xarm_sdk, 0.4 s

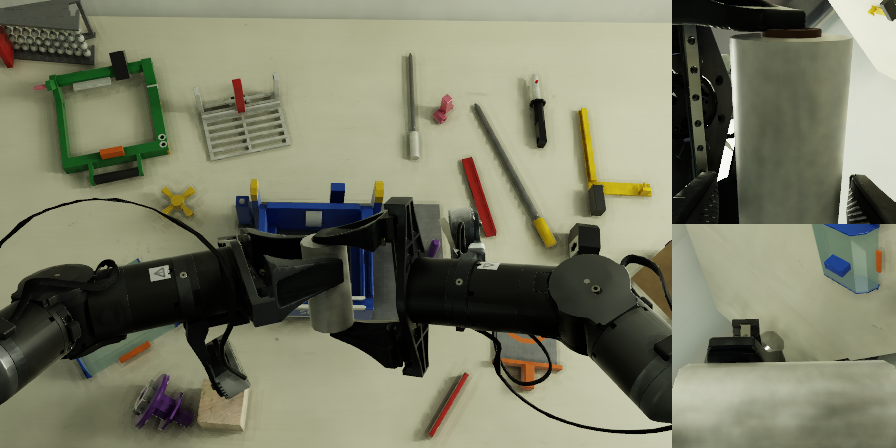R 218 -21 249, 21 88 -42, -72 -15 -68, 90. L 233 -2 262, 28 -95 -14, 64 29 -71, 57. Camera 3 2 849, 42 -3 -91, 0 -100 4
right.set_servo_cartesian([217.9, -21.4, 248.8, -122.1, 37.0, -34.1])
right.set_gripper_position(766)
left.set_servo_cartesian([233.0, -2.1, 262.3, -101.2, 43.4, -171.3])
left.set_gripper_position(486)

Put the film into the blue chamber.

right.set_servo_cartesian([217.9, -21.4, 249.0, -122.0, 37.0, -34.1])
right.set_gripper_position(418)
left.set_servo_cartesian([239.1, -9.5, 260.5, -101.9, 43.1, -170.8])
left.set_gripper_position(413)
